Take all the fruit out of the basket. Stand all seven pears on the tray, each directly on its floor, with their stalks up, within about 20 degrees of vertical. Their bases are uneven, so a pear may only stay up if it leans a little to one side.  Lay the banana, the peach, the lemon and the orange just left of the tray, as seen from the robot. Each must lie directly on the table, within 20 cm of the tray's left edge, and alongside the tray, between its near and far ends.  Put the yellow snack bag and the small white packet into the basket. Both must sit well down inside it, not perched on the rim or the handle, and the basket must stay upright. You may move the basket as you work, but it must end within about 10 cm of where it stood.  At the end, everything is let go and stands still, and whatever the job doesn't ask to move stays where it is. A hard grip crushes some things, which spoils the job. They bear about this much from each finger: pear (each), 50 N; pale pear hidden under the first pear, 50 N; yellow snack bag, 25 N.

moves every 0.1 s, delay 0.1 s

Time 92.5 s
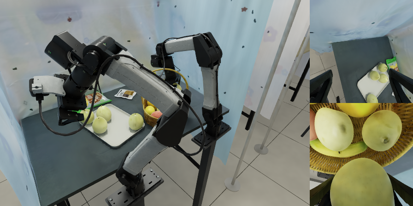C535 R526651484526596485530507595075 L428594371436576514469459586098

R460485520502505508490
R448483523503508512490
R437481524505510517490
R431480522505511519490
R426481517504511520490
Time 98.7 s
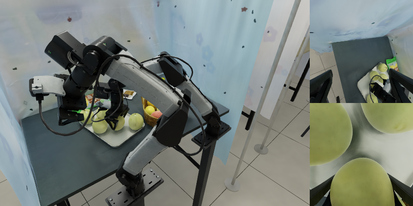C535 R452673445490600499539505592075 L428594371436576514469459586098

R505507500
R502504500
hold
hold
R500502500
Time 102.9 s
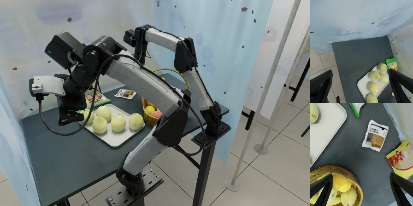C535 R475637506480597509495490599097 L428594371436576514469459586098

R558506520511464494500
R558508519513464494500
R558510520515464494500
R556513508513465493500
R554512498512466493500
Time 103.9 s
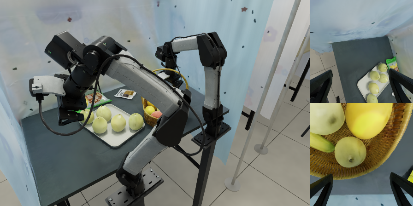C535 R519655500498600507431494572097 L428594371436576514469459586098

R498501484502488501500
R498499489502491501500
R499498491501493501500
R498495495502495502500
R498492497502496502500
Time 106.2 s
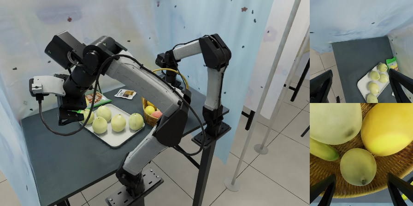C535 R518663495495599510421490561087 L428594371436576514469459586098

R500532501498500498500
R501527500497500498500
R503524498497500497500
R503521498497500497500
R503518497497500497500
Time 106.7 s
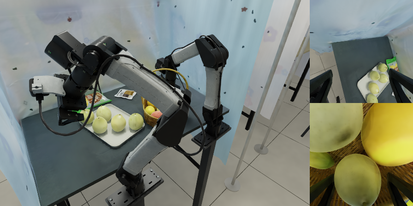C535 R517669495495599510421490561087 L428594371436576514469459586098

R503517497497500497500
R504516497497500497500
R504516497496500497500
R504516497496500497500
R504513497497500497500
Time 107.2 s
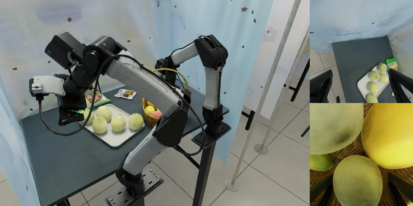C535 R517671495496599509421491561087 L428594371436576514469459586098

R503507498
R501502500
hold
R501501500500501500493
R501501500500501500493
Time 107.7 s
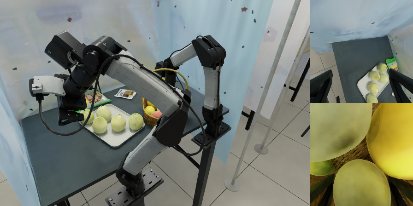C535 R518674494497600507421493561085 L428594371436576514469459586098

R501500500500501500486
R501500500500501500486
R501500500500501500486
R500500500500500500487
R500500500500500500493
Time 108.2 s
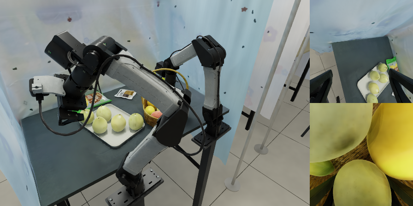C535 R518674494497600507421493561074 L428594371436576514469459586098

R500500500500500500493
R500497500500500500493
R500493500
R501489500
R501486499
R501480499
R501475498
R501469499
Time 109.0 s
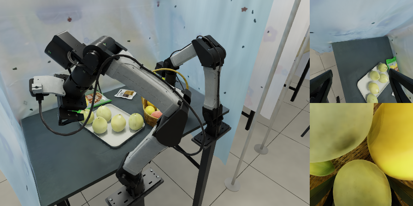C535 R518674494498600506421494561074 L428594371436576514469459586098

R499464502
R497461503
R498460502503500502490
R498462502503500502490
R498464502503500502490
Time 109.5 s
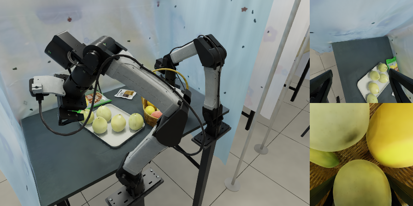C535 R518668494499600505421496561074 L428594371436576514469459586098

R499469502503501502490
R500473502503501502490
R500475501503500502490
R499476502503500502490
R498476503504500503490
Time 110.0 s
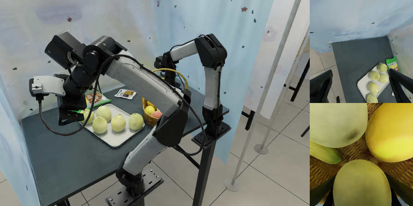C535 R518666494500600504421497561074 L428594371436576514469459586098

R498476503504500503490
R498480503503500503490
R500488501
R501497500
R501502498
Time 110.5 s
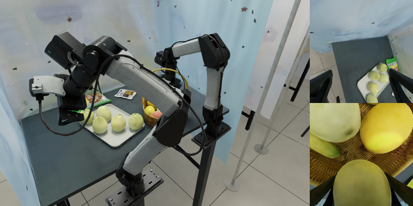C535 R518659495497600508421493561074 L428594371436576514469459586098

hold
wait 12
R498494501501500500490
R497488502
R491475516509498503490
R485463531516497506490
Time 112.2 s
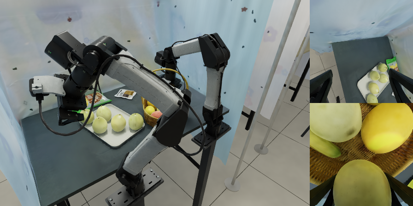C535 R517658495496600508421492561074 L428594371436576514469459586098

R478458543523498511490
R473454551529500515490
R466461552523506518490
R460466552515512520490
R448469544504517519490
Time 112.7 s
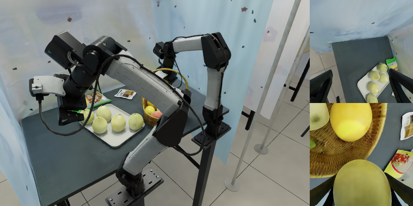C535 R509648506484595525422472557074 L428594371436576514469459586098

R440477534494520517490
R433482510488518514490
R431483485485515511490
R431484463484510509490
R433487454484507508490
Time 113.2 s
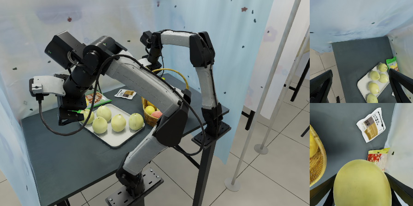C535 R485638515472592526439462570074 L428594371436576514469459586098

R439494452484505506490
R442501451485503505490
R445509448486500503490
R446514445486498502490
R454523441486495500490
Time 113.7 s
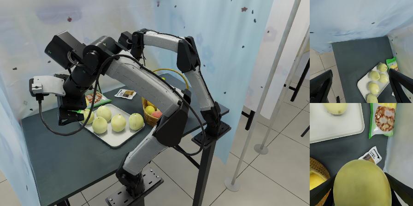C535 R460635496465593511440469573074 L428594371436576514469459586098

R461530439487494499490
R477541444487493496490
R487549450488493494490
R496554464489494493490
R498552475491496495490
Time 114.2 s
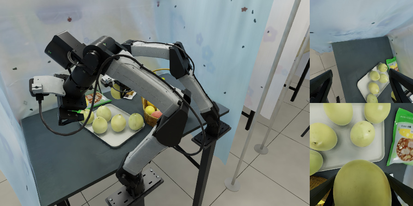C535 R450647472472596493429484569074 L428594371436576514469459586098

R497543486494498498490
R495535490496498500490
R494527492497499501490
R494524493497499501490
R494519494497499501490
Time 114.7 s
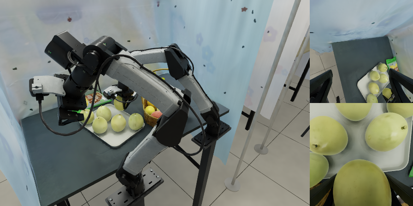C535 R453660468479597487427493568074 L428594371436576514469459586098

R494515495
R493512495
R494512495
R495512495
R495512495
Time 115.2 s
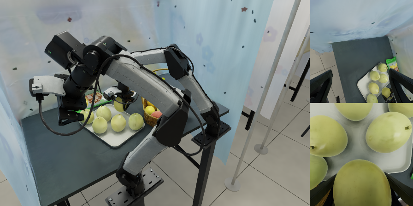C535 R453662468478597486427493568074 L428594371436576514469459586098

R496511495
R497507496
R498502498
hold
hold
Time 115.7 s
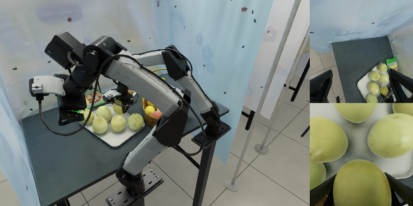C535 R452665466478596484426494567074 L428594371436576514469459586098

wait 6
R497505502500500502490
R493512504501500504490
R494519503500500503490
R498524502
R499522501
R500520501500500500490
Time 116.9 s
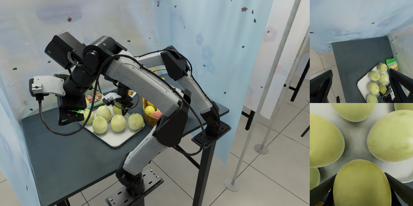C535 R451670466476596484426493567074 L428594371436576514469459586098

R499515501
R499512502
R500510502
R501507502
R500505502
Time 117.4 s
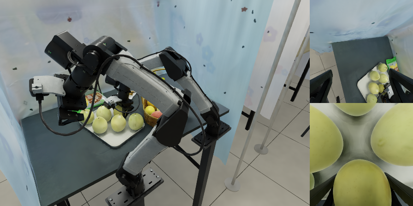C535 R451674466476596484426493567074 L428594371436576514469459586098

R501505501
R501505501
R501505501
R501504501
R501504500
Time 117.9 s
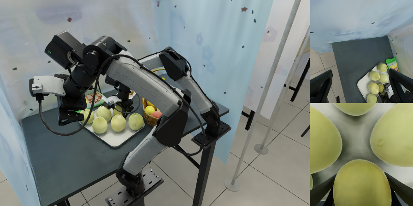C535 R451674466476596484426492567074 L428594371436576514469459586098

R501503500
hold
R500501500499500499524
R500501500499500499524
R500501500500500499517
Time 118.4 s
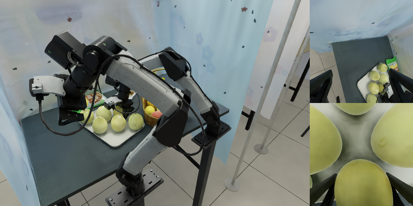C535 R451675466476596484426493567089 L428594371436576514469459586098

hold
hold
hold
hold
R499498501
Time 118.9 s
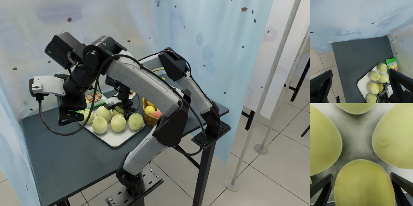C535 R451676466476596484426493567097 L428594371436576514469459586098

R500498501
hold
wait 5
R506493500499500498500 L505505507496506500493
R510486499499500496500 L510510514493512500493
R515474498498500495500 L517517524490520500491
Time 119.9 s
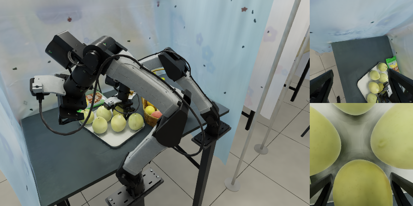C535 R451675466476596484426493567097 L429594373437576515472459587093

R519464498498500495500 L521520528488524500494
R520449500498500496500 L523521531487526501500
R519434502 L523521530486527502500
R507421509500505504500 L523523529486526503500
R499418512500510508500 L523522528487526504500
